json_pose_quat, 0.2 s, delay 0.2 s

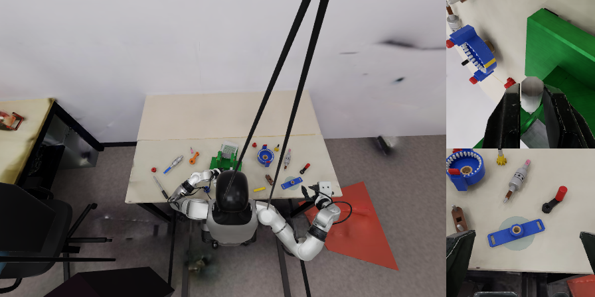R 128 -376 211, 81 9 -58, 11 -99 0, 82. L 250 6 85, 38 -69 -62, 13 70 -70, 15. Camera -179 24 1119, 49 2 -87, 1 -100 -1
{"right": {"position": [0.128, -0.376, 0.211], "rotation": [0.026, -0.887, -0.046, -0.459], "gripper": 0.082}, "left": {"position": [0.250, 0.006, 0.085], "rotation": [0.203, -0.016, 0.900, -0.385], "gripper": 0.015}}

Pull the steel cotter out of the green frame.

{"left": {"position": [0.239, 0.008, 0.085], "gripper": 0.000}}
